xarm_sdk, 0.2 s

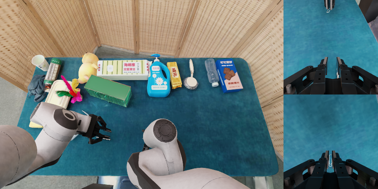R 333 -21 86, 2 11 -99, -94 34 2, 7. L 346 184 93, -6 -62 -79, -99 10 0, 19. Camera 239 2 871, 39 3 -92, 8 -100 0
right.set_servo_cartesian([332.9, -20.8, 86.2, 179.0, 6.6, -110.2])
right.set_gripper_position(74)
left.set_servo_cartesian([346.1, 184.4, 92.5, 179.9, -38.3, -95.7])
left.set_gripper_position(192)

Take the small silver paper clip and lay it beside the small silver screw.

right.set_servo_cartesian([335.3, 6.7, 91.9, 178.3, 8.1, -107.6])
right.set_gripper_position(0)
left.set_servo_cartesian([346.4, 169.0, 101.8, 179.7, -37.6, -95.6])
left.set_gripper_position(190)
